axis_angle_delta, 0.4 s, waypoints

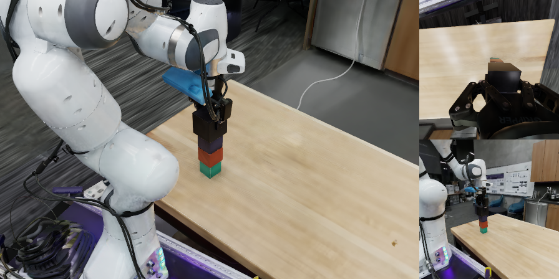R 358 6 187, 0 0 -100, 28 96 0, 67. Camera -515 -486 969, 67 37 -64, 49 -87 0

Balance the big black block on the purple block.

position: -0.3 0.1 3.9; rotation: 0.98 0.18 0.02 0.3; gripper: 8.9
